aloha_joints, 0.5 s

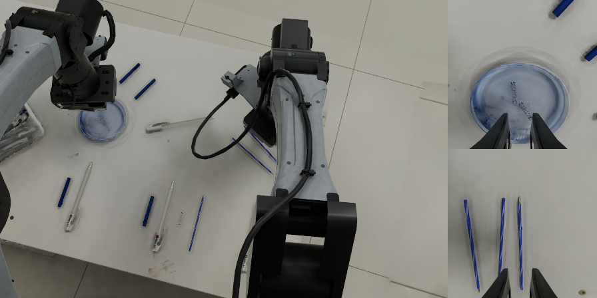R joints 8 127 105 -64 -3 -51, 441 -118 58, 7 7 -100, 86 -51 2, 17. L joints 2 123 98 -64 0 -14, 415 200 55, 2 0 -100, 27 -96 1, 18. Camera 134 -104 812, 31 7 -95, 22 -97 0
[0.027, 2.139, 1.707, -1.118, -0.002, -0.248, 0.18, 0.145, 2.211, 1.831, -1.115, -0.058, -0.894, 0.17]

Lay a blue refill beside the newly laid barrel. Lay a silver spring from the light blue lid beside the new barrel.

[0.036, 2.175, 1.720, -1.121, 0.000, -0.248, 0.18, 0.136, 2.249, 1.831, -1.113, -0.071, -0.919, 0.16]
